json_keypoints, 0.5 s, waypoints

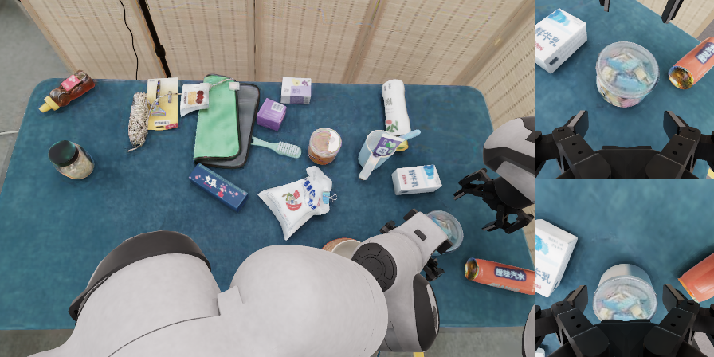R 412 -507 114, -9 15 -98, -82 -57 -1, 82. L 335 -370 95, 22 -60 -77, -81 -56 20, 82. Camera 210 -8 831, 37 -3 -93, -2 -100 3
{"right": {"points": [422.7, -524.8, 231.7, 454.2, -477.6, 114.3, 370.3, -535.7, 112.8]}, "left": {"points": [308.2, -297.9, 187.6, 293.8, -398.0, 105.2, 376.5, -341.0, 85.1]}}

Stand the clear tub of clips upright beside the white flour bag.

{"right": {"points": [416.0, -512.3, 149.3, 447.5, -465.1, 31.9, 363.7, -523.1, 30.4]}, "left": {"points": [326.9, -345.0, 124.8, 312.6, -445.1, 42.3, 395.2, -388.2, 22.3]}}
